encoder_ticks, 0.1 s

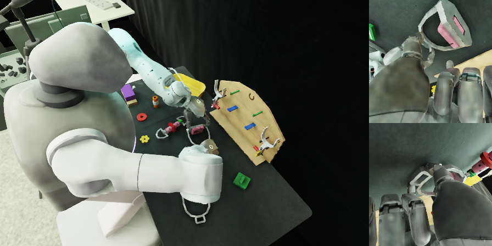R joints 98 -33 -52 94 -59 -42 -25, 460 -106 11, 12 41 -91, -96 28 0, 40, tips -52 -72 200, -50 -123 200, -27 -79 96, -7 -82 91, 12 -87 82. L joints 95 -24 -24 87 -80 7 -26, 477 -15 92, -4 -7 -100, 97 -25 -3, 72, tips -59 55 197, -61 142 197, -26 79 97, -7 82 92, 11 86 82. Camera 86 -554 926, 32 54 -78, 86 -51 0
3158,1668,1454,3121,1375,1575,1764,40,-52,-72,200,-50,-123,200,-27,-79,96,-7,-82,91,12,-87,82,3127,1771,1778,3035,1133,2124,1747,72,-59,55,197,-61,142,197,-26,79,97,-7,82,92,11,86,82

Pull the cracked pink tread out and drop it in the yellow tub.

3158,1668,1454,3121,1375,1575,1764,0,-52,-72,200,-50,-123,200,-27,-79,96,-7,-82,91,12,-87,82,3146,1779,1763,3035,1101,2144,1727,72,-59,55,197,-61,142,197,-26,79,97,-7,82,92,11,86,82
